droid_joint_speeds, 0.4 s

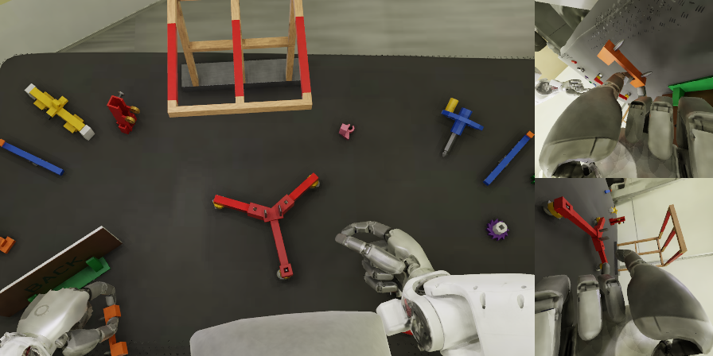R joints 112 -46 -65 123 33 -31 31, 374 -89 116, 30 92 -24, -41 35 84, 23, tips -48 -75 196, -45 -104 196, -28 -73 100, -8 -77 94, 10 -85 84. L joints 80 -107 -37 126 -93 -19 -5, 243 302 63, 8 -45 -89, 94 33 -8, 17, tips -46 80 192, -46 106 191, -28 77 99, -7 79 94, 11 85 83. Camera 170 35 1015, 32 1 -95, 2 -100 0

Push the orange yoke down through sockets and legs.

[-0.39, -0.01, 0.14, -0.21, -0.96, -0.23, 0.32, 0.73, 0.000, 0.000, 0.000, 0.000, 0.000, 0.000, 0.000, 0.000, 0.000, 0.000, 0.000, 0.000, 0.000, 0.000, 0.000, 0.04, 0.08, 0.01, -0.05, 0.14, 0.02, 0.24, 1.00, 0.000, 0.000, 0.000, 0.000, 0.000, 0.000, 0.000, 0.000, 0.000, 0.000, 0.000, 0.000, 0.000, 0.000, 0.000]
